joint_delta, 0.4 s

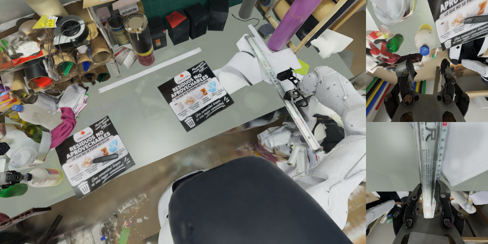R joints 19 -20 -58 -56 17 -20 46, 348 -638 20, 9 0 -100, 1 -100 0, 33. L joints -37 -27 48 -55 -19 -31 -78, 418 595 233, 0 0 -100, -25 -97 0, 63. Camera 196 25 991, 24 -10 -97, -39 -92 0

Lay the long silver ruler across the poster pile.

R533537490466467504496539 L500500500500500500500499
